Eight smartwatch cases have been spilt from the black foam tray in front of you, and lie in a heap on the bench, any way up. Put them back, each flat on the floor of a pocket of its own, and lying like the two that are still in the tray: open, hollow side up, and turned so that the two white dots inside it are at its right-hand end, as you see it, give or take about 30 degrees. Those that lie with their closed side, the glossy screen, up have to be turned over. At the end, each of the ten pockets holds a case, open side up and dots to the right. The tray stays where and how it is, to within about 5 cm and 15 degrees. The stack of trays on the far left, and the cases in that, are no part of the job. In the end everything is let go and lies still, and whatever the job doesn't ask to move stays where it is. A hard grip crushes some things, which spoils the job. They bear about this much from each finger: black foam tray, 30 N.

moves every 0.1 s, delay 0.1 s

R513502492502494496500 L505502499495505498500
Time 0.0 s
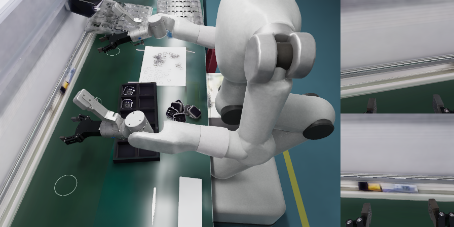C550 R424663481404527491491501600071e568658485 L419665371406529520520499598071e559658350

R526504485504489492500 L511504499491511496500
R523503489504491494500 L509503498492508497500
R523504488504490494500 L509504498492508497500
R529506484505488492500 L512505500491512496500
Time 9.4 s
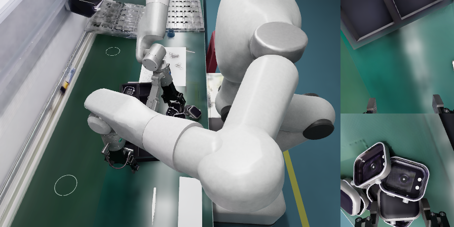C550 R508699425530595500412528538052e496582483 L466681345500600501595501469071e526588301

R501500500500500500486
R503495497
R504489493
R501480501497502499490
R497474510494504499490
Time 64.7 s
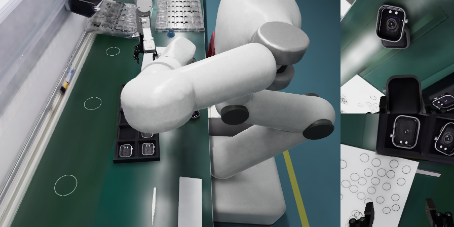C550 R474676471498599489405495470066e525575530 L509678425501592540429528435043e498583329

R498475480485488506500 L481479497518503504490
R498475481486488506500 L481480497518502504490
R499476481486488505500 L481480497518502504490e532509465
R499476480486488505500 L482480497519502503490e531510470
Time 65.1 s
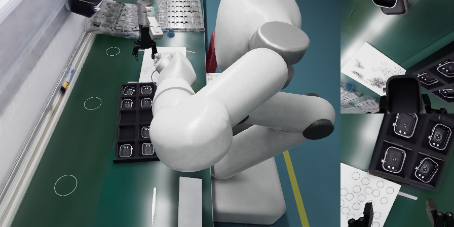C550 R475666461495594466414479454067e532575536 L501668425498576565423540451043e512584312

R498476480486488506500 L480480497519502503490
R497476481486488506500e508509506 L479480497518501503490
R498477481486488505500e506509504 L480481497518502503490
R500479481486488504500 L481481497518502504490
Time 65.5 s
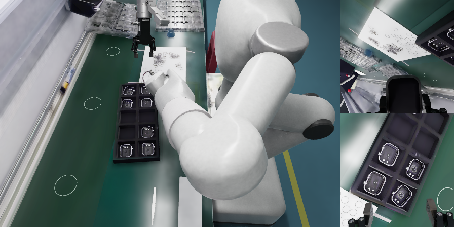C550 R475657454496586449424464445067e535577538 L495659425498557582419547465043e520587304

R500478480485488505500 L480482496518502504490
R499477481485488505500 L480481497518502504490
R499478481486488505500 L479481497518502504490
R499478480487488505500 L481481497518503504490
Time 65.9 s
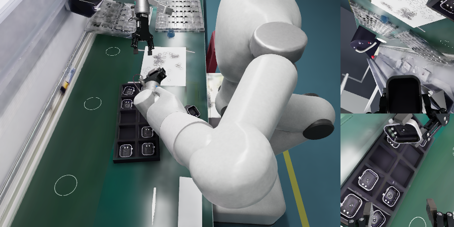C550 R475646445503571430440445442067e534579537 L487649424499529596414549484043e523590303

R500478479486487504500 L481482498518503504490
R500478479486487505500 L481482498519503504490
R499479479486488505500 L481482498518503504490
R500478479486487505500 L481482499518503503490
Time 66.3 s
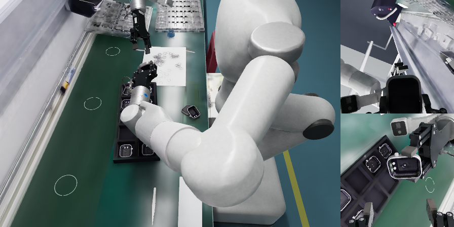C550 R476637436513556418455430445067e530581535 L480640423504503600411546502043e520595305

R500488487492492502500 L488490500511501502490e494515507
R499498495e496507498 L495500500e500508502
Re500506500
hold
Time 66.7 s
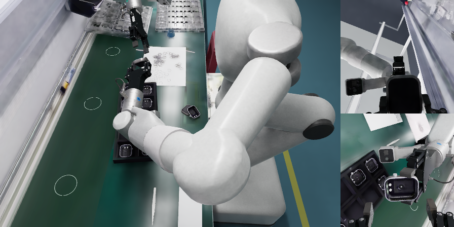C550 R476634433518550416460425447067e527582533 L477638423505493600410543508043e518599307

hold
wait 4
R498504491500501501500
R497508484
R501509480
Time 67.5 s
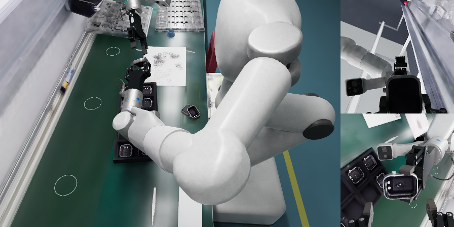C550 R474635431516551415460425448067e526583533 L477638423505493600410543507043e518599307

R502506486500500500500
R503505489
R503505490
R503505490
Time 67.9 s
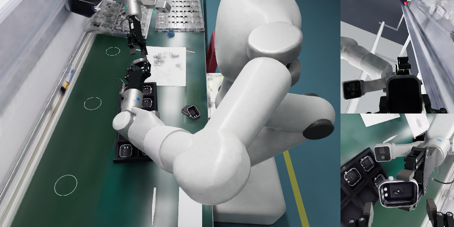C550 R474638426515551415459425448067e524584531 L477638423505493600410543507043e518599307

R503504491
R503503492
R504503492
R504504492
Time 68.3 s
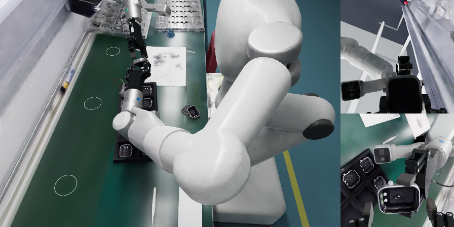C550 R475639424515551415459425448067e523585530 L477638423505493600410543507043e518599307

R504503493
R503502495500499500471
R502500497500499500471
R502500498500499500480
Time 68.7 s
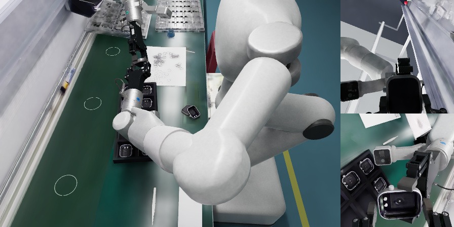C550 R475640422515551415460425448053e522586530 L477638423505493600410543507043e518599307

R502500498500500500486
R502500498500500500486
R502500498500499500486
hold
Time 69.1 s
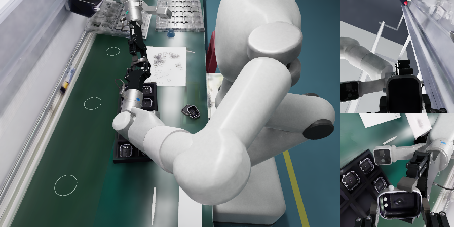C550 R475640422515551415460425448052e522586530 L477638423505493600410543507043e518599307

hold
hold
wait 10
L500499501500500500514
L500499501500500500514
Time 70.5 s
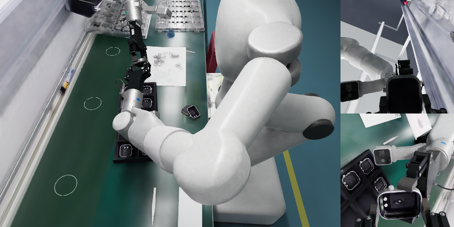C550 R475640422515551415460425448052e522586530 L477638423505493600410543507045e518599307

L500500500500500500511
R498500502 L501500500
R498500502
R498500502
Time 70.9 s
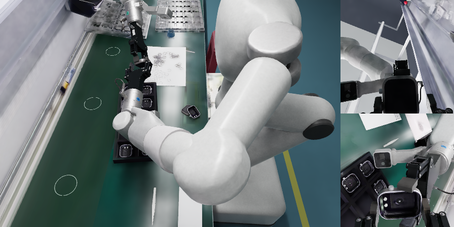C550 R476640422516551415460425447052e522586529 L477638423505493600410544507056e518598306

R498500502
R498500501 L504506486495500500500
L507512473490500499500
L503508478493499500500
L508510494490498500500
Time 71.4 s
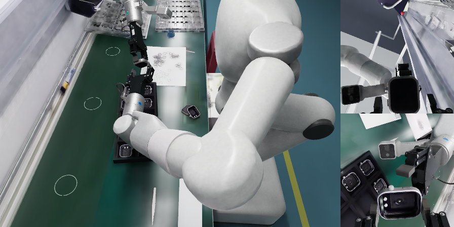C550 R476640422516551415460425447052e522585529 L479641416504502600411545503056e522595303

L517517503484498499500
R496506506505498502490 L521518504481499499500
R493512511510496504490 L520518504481499499500
R491523504514495506490 L520518504481499499500
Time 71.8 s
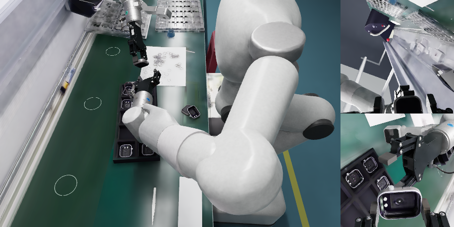C550 R474642424517557419463428441052e520585528 L485649417502528596412545489056e526591300

R492532495516494506490 L521518504481499499500
R497521493510495503490 L513509503490500500500
R497521493510495504490 L513509503490500500500
R494531494515494506490 L515517502483498499500
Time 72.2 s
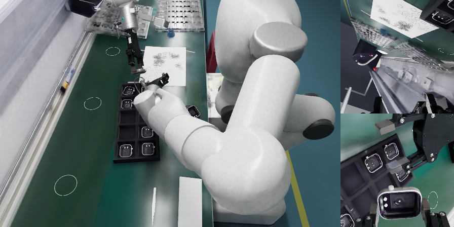C550 R471652423516571432473437427053e514584522 L491656418500547588413543477056e527588300

R498522494510495503490 L514509503489500499500
R497521493510495504490 L514509504490500500500e494502504
R493531495515495506490 L516518503484499499500e488503508
R498521493510496503490e487506482 L516510505490500499500
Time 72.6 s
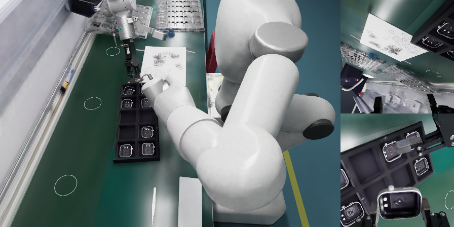C550 R468663422515584448482450415053e508584515 L497662419499565576414538466056e524588302

R497521493510495503490e487508480 L515510505489500499500
R494531493514494506490 L517517503483499499500
R499523491510495504490 L514510504489501500500
R499523493510495503490 L514510504490501500500
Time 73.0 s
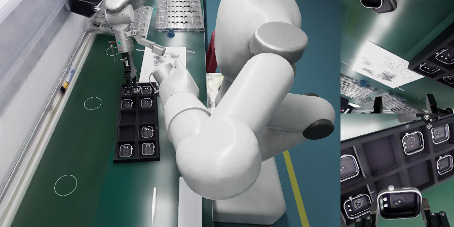C550 R467672419512592462491463408053e503585505 L502667420500577564415533460056e516588307

R493531495515495505490 L516517503484499499500
R499523493511496503490 L514510505489501499500
R498522490510495504490 L513510505489501500500
R491529492515494506490 L516516503484498499500
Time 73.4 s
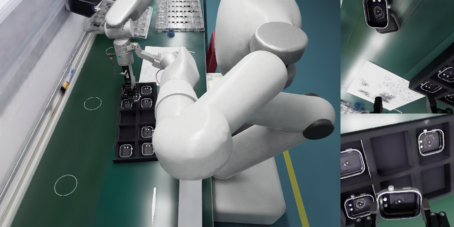C550 R464680418508597476497476403053e499587495 L507672421500586550416527453056e508588315

R491534485517492506490 L521519505481500499500
R489532482517492506490 L519519506481500499500
R494520488510495503490 L511511505489500500500e483506534
R501508493503498500490 L511512504489500500500e486508535
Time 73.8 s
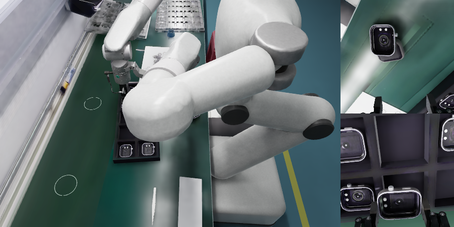C550 R459692413501600499508499400053e496591478 L514679422500597526417515446056e495589335

L517517503484498499500
L513512505489500499500
R502502500 L512511504491500499500
R502501500 L512513501488499499500
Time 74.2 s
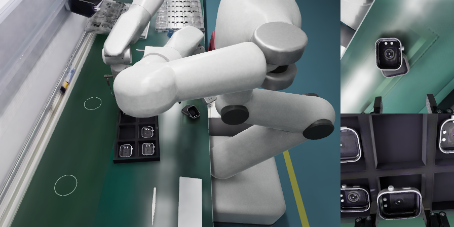C550 R459692413501600499507499400053e496591475 L519684423501600509419506442056e491590350

L514513503488500499500e495493547
L507508503493500500500e497488531
L502506502495500501500
L504506501494499500500
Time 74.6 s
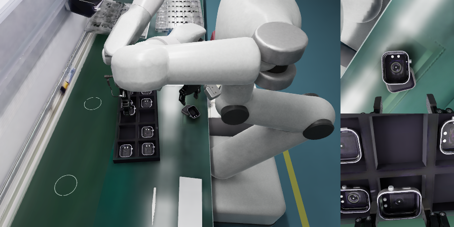C550 R459692413501600499508499400053e496592475 L523688424503600496419500442056e489589363

L506507501494499500500
L506507501495499500500e502495522
L506506501495499499500e502494522
L502505501494500500500
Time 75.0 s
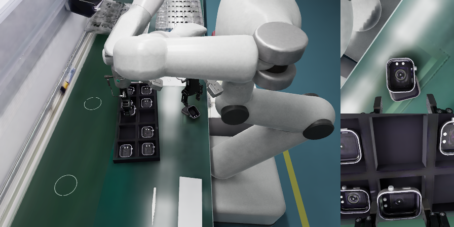C550 R460692413501600499508499400053e496592475 L526690424504599488419496441056e490589371

L503505501495500500500
L503504501
L502502500
hold
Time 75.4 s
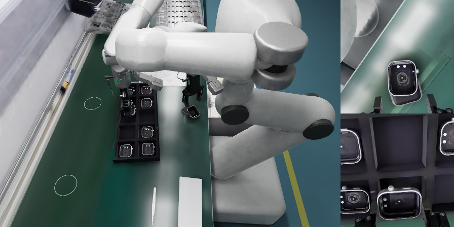C550 R460692413501600499508499400053e496592474 L526691424504599484419493441056e490589375

hold
R495507497500500501490 L501513498499499501500
R490514495501500502490 L502526496498498501500
R493517496 L503526496
R498516497 L502521496
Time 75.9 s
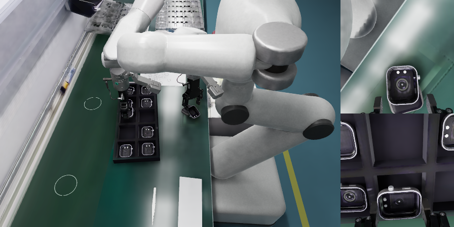C550 R457695412499600500508500400053e496594472 L526697423503598483420492440056e491592376

R500511499 L501515497
R500507500e502512502 L502511498
R500503500499500500514e501509504 L501506500500500500473e501511496
R501503500499501499508 L501502500500500500473e500508496
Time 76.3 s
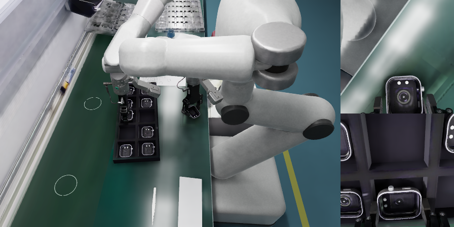C550 R457699411499600500508501400054e496597471 L526703422502598482420491440048e491596377

R500501500500500500505 L502501500500500500482
L500500501500500500486
L501500501500500500486
L501500500500500500486
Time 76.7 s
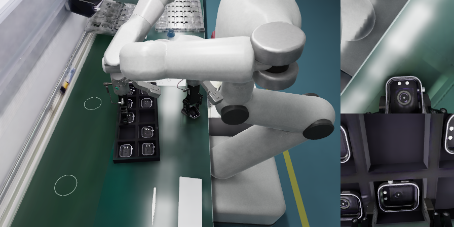C550 R457699411499600500508501400060e496597471 L527703422502598482420491440044e491596376

R500492500 L500489502
R500484500 L500478503
R498482500 L492470509
R497485501 L489470512
R498489501 L488474513
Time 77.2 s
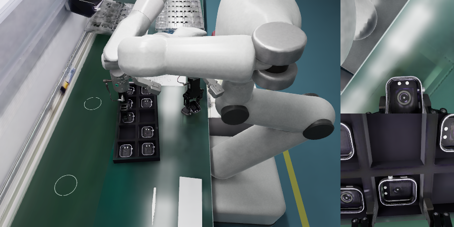C550 R458694411499600501509501400060e496595472 L526693425503598482420492440044e491592376

R498493500 L492486508
R498497500 L493488506e501481505
R498498500 L494486505e501478506
R499499500 L491486506
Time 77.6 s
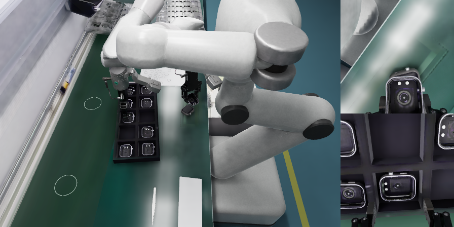C550 R457693411499600501508501400060e496594473 L523687427503598482420492440044e491586377

R499499500 L494489506
R498499500 L495491505
R499499500e500500501 L496495502e500495499
L497495502e501493501
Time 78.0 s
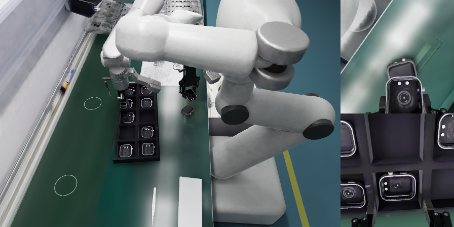C550 R457693411499600500508500400060e496594473 L522684429503598482420491440044e491582378

L497494502
L496493503
L496493504
L497494503
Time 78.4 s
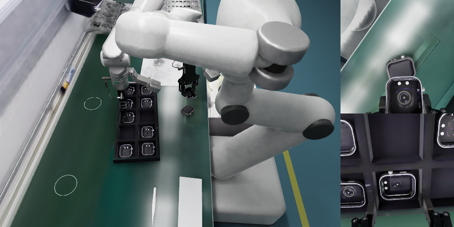C550 R457693411499600500508500400060e496594473 L521681430503598482420491440044e491581379

L498497502
L498499500
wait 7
R503491512
R506482523500499500500
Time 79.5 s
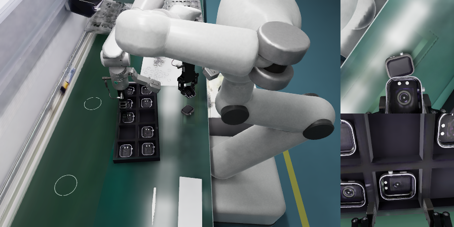C550 R458692412499600500508501400060e496593475 L521681430502598482420491440044e491580379

R504476529499498500500
R504483532
R506491535500499500500
R508495537500498500500
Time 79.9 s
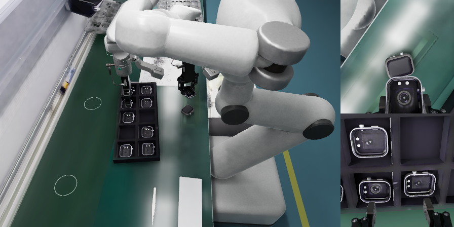C550 R460686423499600500511500401060e497588486 L521681430502598482420491440044e491580379

R505497525e505486519
R505497526e506486519 L496500497501495499490
R506495531501499500500 L491501495502489498490
R508495538501499500500 L490501492501487497490
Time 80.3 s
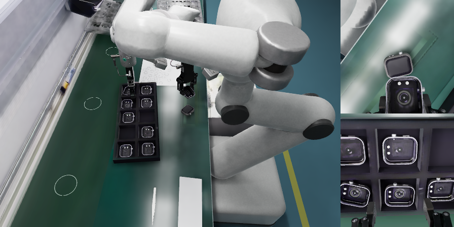C550 R463685436500600500513500401060e500583497 L518681429504599484425493435044e491579376

R505497525 L495501494501492498490e500492493
R506497525500499500500 L494502495501492498490e500491493
R508497531 L490501493501489499490
R509496538500499500500 L488501493501487498490
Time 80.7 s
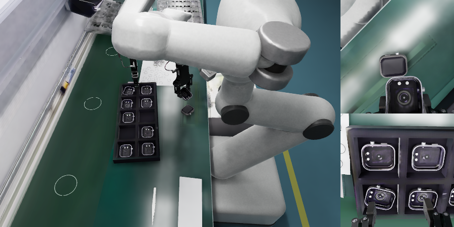C550 R466683447500600500515500401060e504581507 L515681427509599486434496425044e490578371

R506497525 L494501495501492498490
R506497525499499499500 L494501495501491498490
R508497531 L493501494501489498490
R509496538500499500500 L491502492501487498490
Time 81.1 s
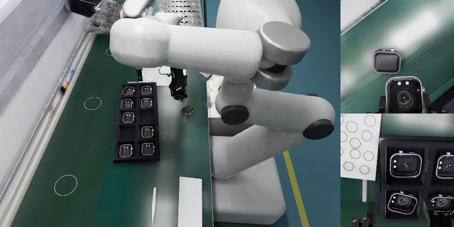C550 R469682459500600500517500402060e510579516 L512681425513599489446498416044e490578365

R506497524 L494502495501491498490
R506497524 L494502495501492498490e501496492
R508496530500499500500 L493502494501489497490e501496489
R510496538500499499500 L488501492501487498490
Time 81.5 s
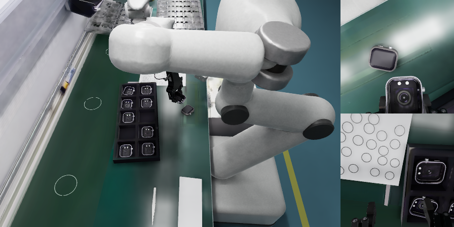C550 R472681470500600500519500402060e516579524 L509682422517598493458501409044e490577360

R507497525e519505517 L492501495501491499490
R502499510e509505508 L491501494501489498490
L487502491502483497490
L483503488502480497490
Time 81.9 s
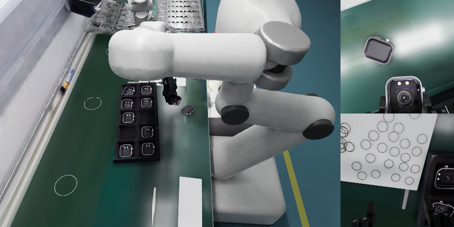C550 R473681477500600500519500402060e521580529 L504682419520598499475504403044e491577353

L484503488502480496490
L484502489502480496490
L483503489502480496490
L484503489502480496490
